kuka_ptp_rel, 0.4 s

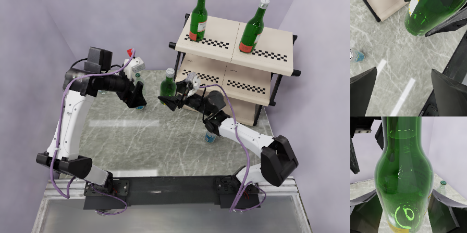R joints 38 80 53 44 -27 5, 301 31 351, 39 88 26, 91 -41 4, 60. L joints -16 86 113 -76 37 25, 277 130 359, 34 -72 -60, -85 -51 13, 86. Camera -173 13 949, 51 -3 -86, -2 -100 2

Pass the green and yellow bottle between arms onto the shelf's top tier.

R: PTP_REL {A1 -0.46, A2 -4.01, A3 11.23, A4 -15.68, A5 14.42, A6 -2.30}
R: GRIP(19.9)
L: PTP_REL {A1 13.11, A2 -4.64, A3 -21.93, A4 25.48, A5 5.87, A6 -4.28}
L: GRIP(85.8)
